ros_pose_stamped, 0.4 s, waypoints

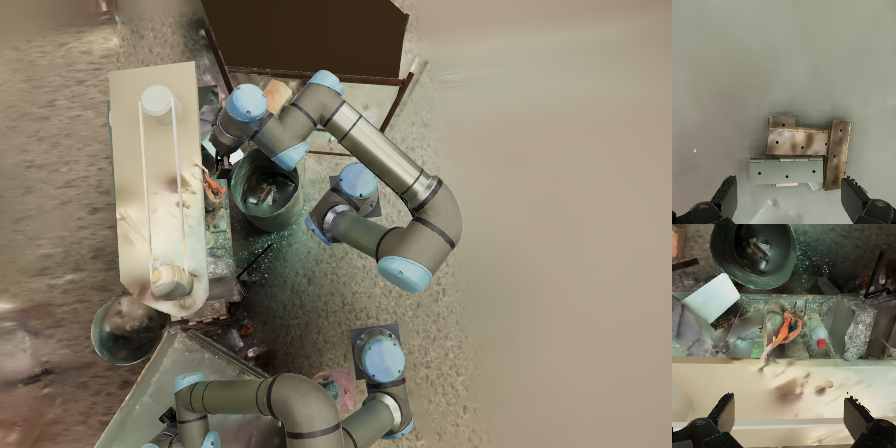R 375 -321 891, 45 4 -89, -1 100 4, 88. L 608 390 540, 0 -5 -100, 58 -81 4, 83. Camera 112 84 2060, -2 -16 -99, -99 13 0
right_pose: {position: {x: 0.3753, y: -0.3207, z: 0.8906}, orientation: {x: 0.000, y: 0.972, z: 0.022, w: 0.234}}
right_gripper: {position: 0.0876}
left_pose: {position: {x: 0.6076, y: 0.3899, z: 0.5398}, orientation: {x: 0.952, y: 0.305, z: -0.006, w: 0.025}}
left_gripper: {position: 0.0833}

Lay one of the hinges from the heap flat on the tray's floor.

left_pose: {position: {x: 0.6211, y: 0.3746, z: 0.5359}, orientation: {x: 0.871, y: 0.490, z: -0.008, w: -0.027}}
